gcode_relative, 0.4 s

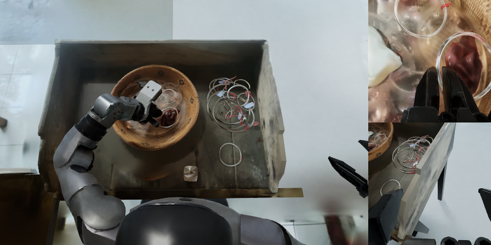R 170 -347 229, 72 41 -56, 46 -88 -6, 81. L 319 94 24, 29 -44 -85, -60 -78 20, 5. Camera 74 -1 665, 32 2 -95, 5 -100 0

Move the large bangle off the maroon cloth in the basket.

T2 G91 G1 X6.1 Y0.3 Z12.6 A0.6 B-0.3 C0.0 S0.0
